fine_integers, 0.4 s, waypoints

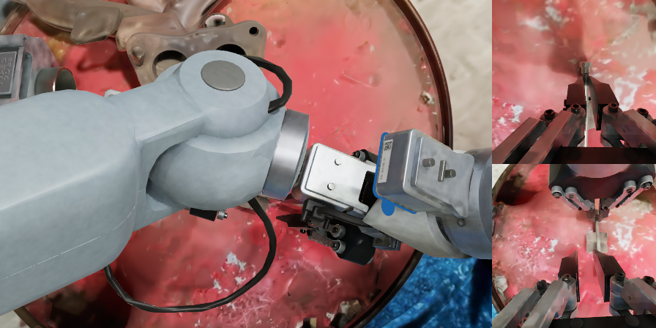R 285 260 91, 14 67 -73, 98 -21 0, 17. L 329 341 28, 15 18 -97, 96 -25 10, 7. Camera 145 201 701, 29 16 -94, 4 -99 -15
28530,26042,9063,-19803,-16070,-7882,1680,32938,34111,2828,-24200,-18952,-3539,686

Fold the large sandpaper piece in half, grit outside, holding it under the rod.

28323,25920,9651,-19729,-16045,-7915,1592,32920,34118,2820,-24200,-18961,-3548,0
